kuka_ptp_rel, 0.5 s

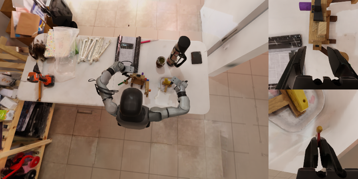R joints -50 -84 51 8 21 40 45, 284 -371 90, 28 -19 -94, 74 -58 34, 4. L joints -115 49 -126 24 -70 -1 -55, 327 70 119, -4 -51 -86, -99 11 -2, 43. Camera -8 -13 1044, 21 3 -98, 12 -99 -1

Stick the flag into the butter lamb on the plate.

R: PTP_REL {A1 1.96, A2 7.63, A3 -19.87, A4 11.31, A5 14.12, A6 12.97, A7 3.43}
R: GRIP(0.0)
L: GRIP(44.6)
